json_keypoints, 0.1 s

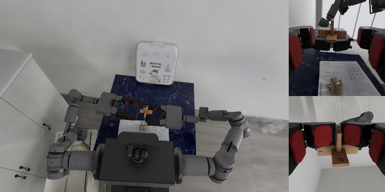R 396 -3 213, 8 100 1, -99 7 9, 1. L 395 44 268, -19 -98 -1, -98 19 8, 106. Camera -156 -29 1333, 54 2 -84, 4 -100 1
{"right": {"points": [387.2, -123.0, 211.7, 406.7, -4.1, 211.9, 385.7, -2.5, 213.6]}, "left": {"points": [417.4, 161.5, 269.5, 333.0, 55.5, 272.5, 456.4, 31.9, 262.9]}}

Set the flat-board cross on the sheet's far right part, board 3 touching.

{"right": {"points": [383.3, -149.4, 201.5, 401.2, -31.3, 186.1, 381.0, -29.7, 187.9]}, "left": {"points": [411.8, 129.5, 270.2, 324.7, 27.7, 250.2, 447.3, 1.5, 243.6]}}
